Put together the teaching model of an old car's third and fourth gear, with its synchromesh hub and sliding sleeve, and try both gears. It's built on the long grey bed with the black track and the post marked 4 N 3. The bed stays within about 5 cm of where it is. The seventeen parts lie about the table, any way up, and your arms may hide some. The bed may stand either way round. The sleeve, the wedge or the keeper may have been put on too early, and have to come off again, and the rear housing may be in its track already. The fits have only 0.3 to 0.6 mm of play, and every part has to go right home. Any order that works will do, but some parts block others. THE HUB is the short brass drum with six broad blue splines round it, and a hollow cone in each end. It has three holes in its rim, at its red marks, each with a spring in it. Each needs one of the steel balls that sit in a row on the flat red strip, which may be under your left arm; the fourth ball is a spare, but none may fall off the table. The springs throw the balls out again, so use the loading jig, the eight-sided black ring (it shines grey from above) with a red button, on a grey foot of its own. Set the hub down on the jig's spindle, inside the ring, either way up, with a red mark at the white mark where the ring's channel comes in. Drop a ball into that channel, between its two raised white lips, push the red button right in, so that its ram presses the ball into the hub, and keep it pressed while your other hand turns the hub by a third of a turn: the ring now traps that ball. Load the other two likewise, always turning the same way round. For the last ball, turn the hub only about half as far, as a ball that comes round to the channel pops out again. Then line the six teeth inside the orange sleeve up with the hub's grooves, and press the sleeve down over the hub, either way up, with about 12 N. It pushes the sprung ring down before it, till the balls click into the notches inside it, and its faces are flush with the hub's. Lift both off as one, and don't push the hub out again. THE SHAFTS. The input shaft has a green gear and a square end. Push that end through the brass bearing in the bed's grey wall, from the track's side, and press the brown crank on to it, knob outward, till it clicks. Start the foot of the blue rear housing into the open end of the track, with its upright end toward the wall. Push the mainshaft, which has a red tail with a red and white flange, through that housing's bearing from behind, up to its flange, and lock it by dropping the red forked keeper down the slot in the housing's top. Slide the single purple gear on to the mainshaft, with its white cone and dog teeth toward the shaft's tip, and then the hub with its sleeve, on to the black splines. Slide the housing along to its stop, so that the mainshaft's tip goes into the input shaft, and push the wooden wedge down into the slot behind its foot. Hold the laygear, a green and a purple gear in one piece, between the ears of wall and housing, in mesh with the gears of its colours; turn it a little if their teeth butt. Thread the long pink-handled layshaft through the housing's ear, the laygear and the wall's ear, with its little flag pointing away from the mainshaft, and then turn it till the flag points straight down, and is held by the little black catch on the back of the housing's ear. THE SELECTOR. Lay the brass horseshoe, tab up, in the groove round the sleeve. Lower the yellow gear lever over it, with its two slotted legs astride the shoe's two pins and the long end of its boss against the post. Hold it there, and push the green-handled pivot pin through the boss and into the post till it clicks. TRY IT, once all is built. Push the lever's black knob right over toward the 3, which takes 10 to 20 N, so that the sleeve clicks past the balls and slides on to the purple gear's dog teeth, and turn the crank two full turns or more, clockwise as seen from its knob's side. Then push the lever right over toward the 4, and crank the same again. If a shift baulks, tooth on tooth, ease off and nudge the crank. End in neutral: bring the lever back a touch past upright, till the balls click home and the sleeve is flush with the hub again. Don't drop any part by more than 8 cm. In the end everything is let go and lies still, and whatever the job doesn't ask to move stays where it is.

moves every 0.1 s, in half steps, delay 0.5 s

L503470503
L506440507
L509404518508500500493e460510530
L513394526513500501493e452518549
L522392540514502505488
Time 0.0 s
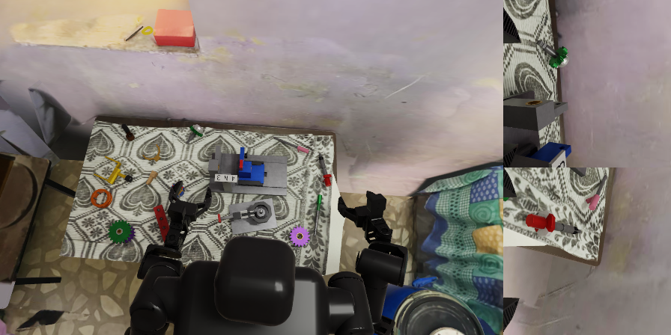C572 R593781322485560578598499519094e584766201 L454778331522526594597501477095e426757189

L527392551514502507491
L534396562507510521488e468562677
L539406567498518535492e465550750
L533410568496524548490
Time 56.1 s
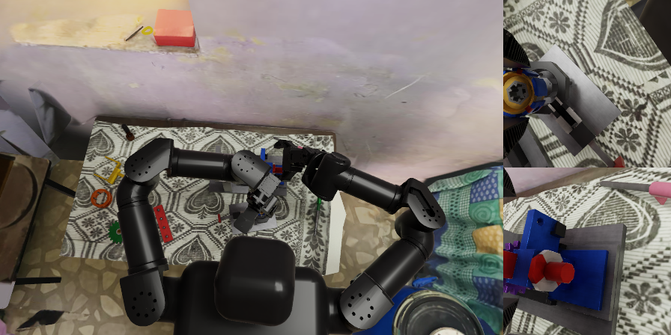C572 R522778349451584524496526403095e612712283 L512779304499600499418500558052e433698311

L502496501
hold
hold
hold
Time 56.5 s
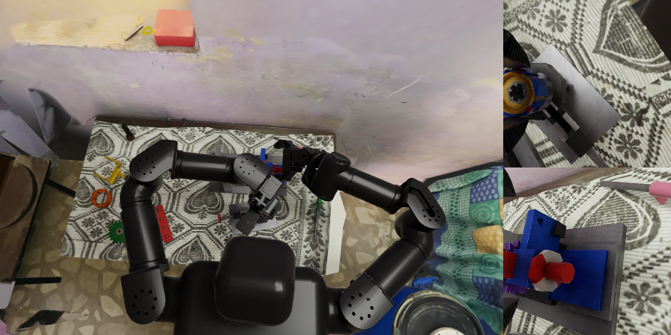C572 R522778349451584524496526403095e612712283 L512781304498600498418500558052e434701311

L500510500
L500522502
L500526498
L499524496500502502490
L500522498
L500522498
L500514500
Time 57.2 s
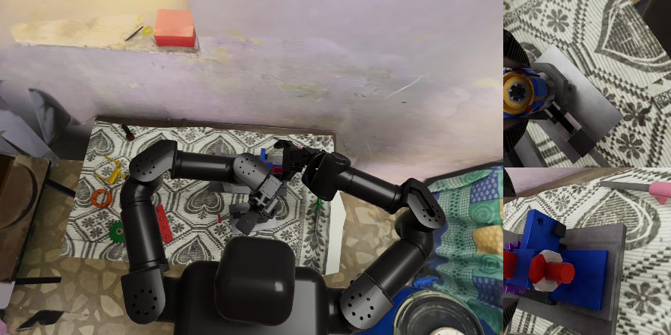C572 R522778349451584524496526403095e612712283 L512782304499600499418500558052e434702311

L500512500e498520499
L500516500e498522499
L500516500
L500514500
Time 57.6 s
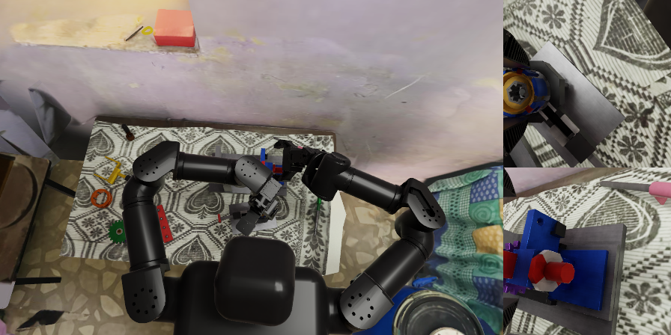C572 R522778349451584524496526403095e612712283 L512786304498600499419499559052e435704311

L500516500
L500512500
L500506500
hold
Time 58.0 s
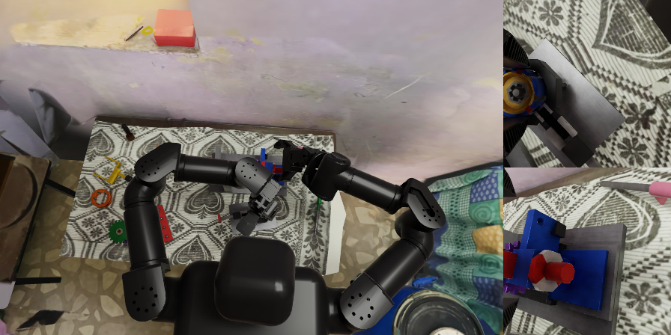C572 R522778349451584524496526403095e612712283 L512789304498600499419499559052e435707311

hold
hold
hold
hold
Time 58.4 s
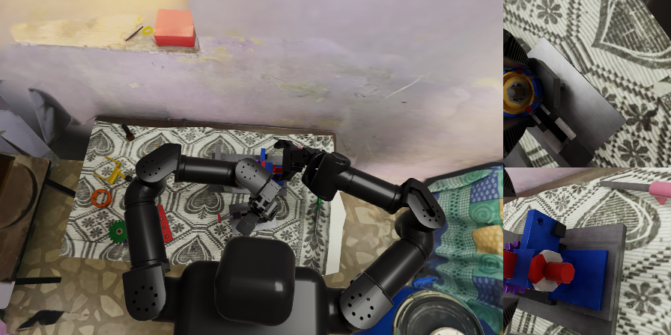C572 R522778349451584524496526403095e612712283 L512790304498600499419499559052e435708311

L500500500500498500520
L500500500500498500520
L500500500500500500518
L498500499500502500509
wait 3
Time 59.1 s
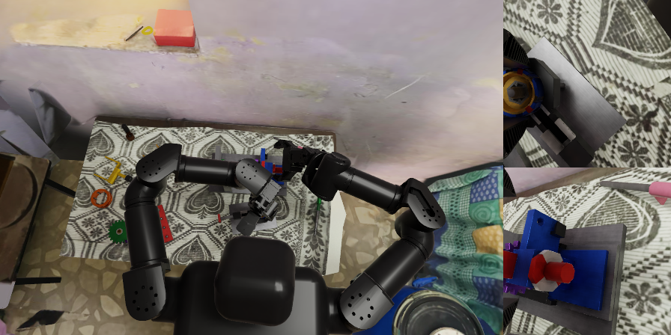C572 R522778349451584524496526403095e612712283 L512790304498600499418499558063e435708311

hold
L500472500
L502446500
R493492465499492486491 L477442514508496500491
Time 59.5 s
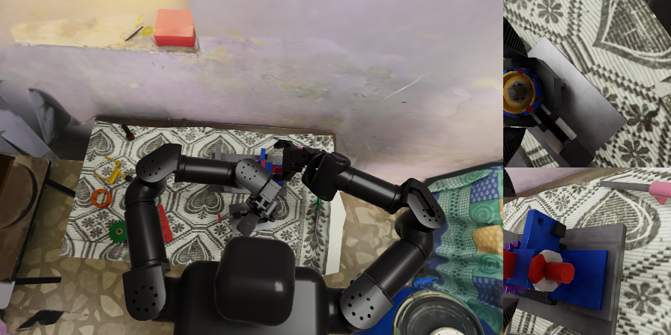C572 R522778349451584524496526403095e612711283 L512790304498600500419499558072e434707311

R485484432497482470491 L446456522514492499491
R471480408496474466485 L413472530522490499485
R474488403496476466489 L398482538526488498489
R476498397494476467487 L388490530524488498487e380510447
R474502397492476467492 L386496522522488499491e381516435
R477510401490476467489 L387500503516488496489
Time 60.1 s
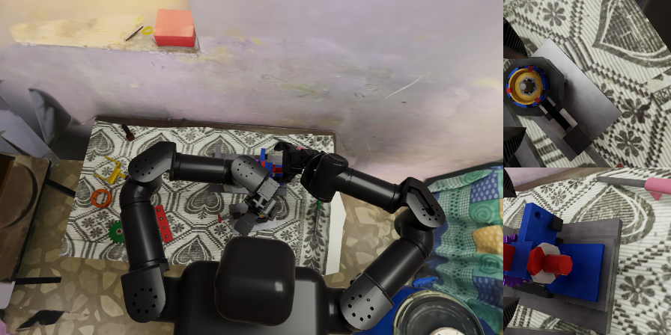C572 R521777342459589520504523403089e609709286 L507782305498600503417497556066e427703309

R477516401490474467492 L387500493509488496492
R484530419491478471495e414470534 L387504476501490496489
R487540439490480478500e422476526 L389506466497490497492
R497536478497490486500 L392510455493488498489
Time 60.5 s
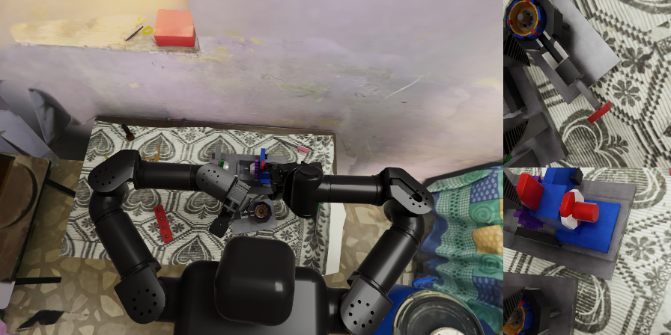C572 R516777322479597510524515404074e598702295 L484779313498598521413488547051e405702299

R500532492499498494500 L396512445489488499493
R502534500 L402516438485490498490
R501536498e492500502 L406518435483490498493
R501522498e492486502 L411524431481488499494
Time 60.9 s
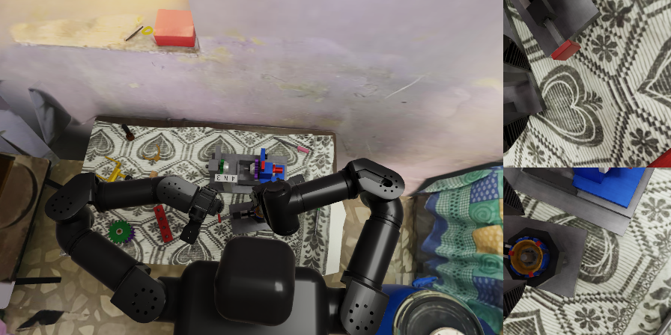C572 R512782305498600501541502409067e583698302 L461780309499597523409490540040e385704279

R503504503 L412530429479488499500
L421544439482488500500
L432554451485488499500
L462534470492494500500
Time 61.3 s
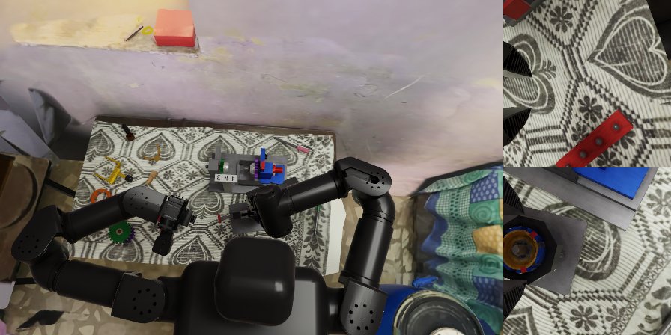C572 R512788304500600500542500409067e578699303 L444783298500599515407494535031e374704259

Re498486500 L485512489e499490494
Re498486500 Le500490506
R501498504
hold
